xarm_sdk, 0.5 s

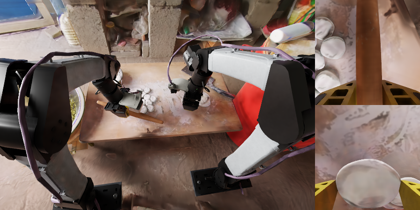R 313 -176 59, 3 0 -100, 93 -38 3, 68. L 290 87 46, -19 -36 -91, -90 43 2, 23. Camera 3 40 587, 49 -12 -86, -14 -99 6
right.set_servo_cartesian([312.7, -176.4, 59.2, 178.5, -0.4, 67.8])
right.set_gripper_position(613)
left.set_servo_cartesian([290.3, 86.7, 46.3, 178.8, -24.2, -114.9])
left.set_gripper_position(209)

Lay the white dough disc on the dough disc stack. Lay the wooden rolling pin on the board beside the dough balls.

right.set_servo_cartesian([348.2, -242.4, 44.7, 180.2, 0.2, 73.8])
right.set_gripper_position(606)
left.set_servo_cartesian([277.8, 20.6, 47.8, 179.3, -24.8, -97.5])
left.set_gripper_position(115)
